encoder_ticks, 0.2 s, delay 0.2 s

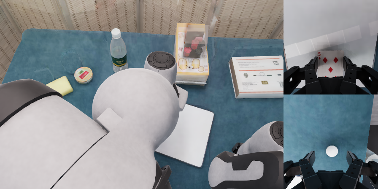R joints -25 -3 26 -174 10 170 35, 297 -257 39, 0 0 -100, -100 -3 0, 66. L joints -63 26 33 -131 -29 151 52, 465 8 39, 0 0 -100, -97 25 0, 49. Camera 90 18 832, 50 5 -86, 10 -99 0
1769,2010,2349,74,2157,3985,2451,66,1334,2345,2421,556,1716,3760,2644,49

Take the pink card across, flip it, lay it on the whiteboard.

1771,2022,2339,73,2138,3995,2374,49,1340,2357,2412,558,1707,3768,2650,9
